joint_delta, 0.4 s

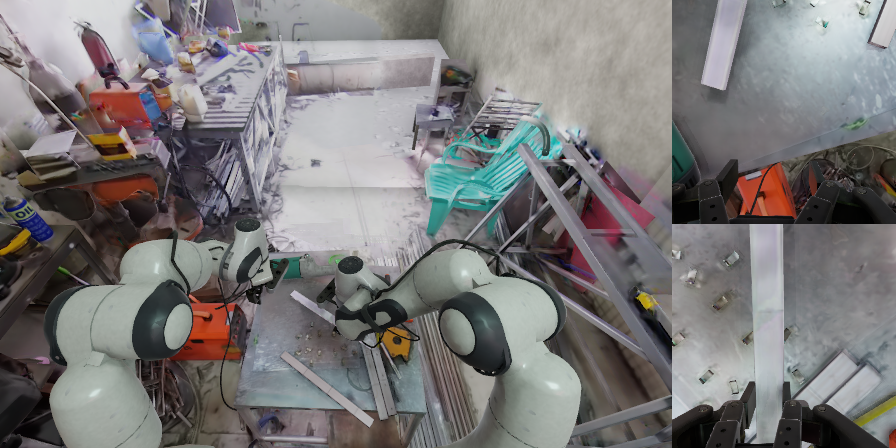R joints -12 25 38 -130 -29 147 -7, 464 -54 56, 1 0 -100, 83 -56 1, 27. L joints 8 18 -15 -123 13 139 91, 562 247 108, -2 6 -100, -95 31 3, 68. Camera -75 -44 1107, 70 3 -71, 2 -100 -2

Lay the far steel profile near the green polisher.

R522561505595477438395474 L508410462370457558570493
